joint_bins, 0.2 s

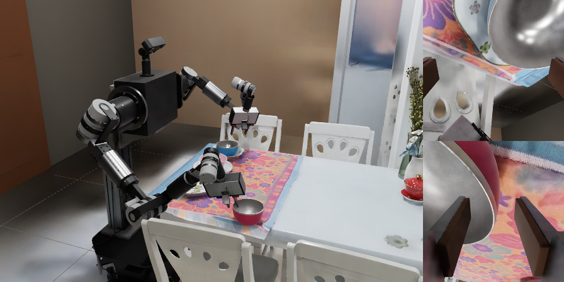R joints 144 -76 -82 -78 39 126 91, 557 -375 75, 14 46 -88, -97 -10 -21, 29. L joints -146 -91 147 -100 -80 143 -42, 391 279 144, -31 32 -90, -81 -58 7, 73. Camera 940 -1681 836, -32 88 -34, 94 34 0

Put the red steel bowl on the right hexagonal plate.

124 127 127 129 127 123 127 97 128 128 128 128 128 128 128 252
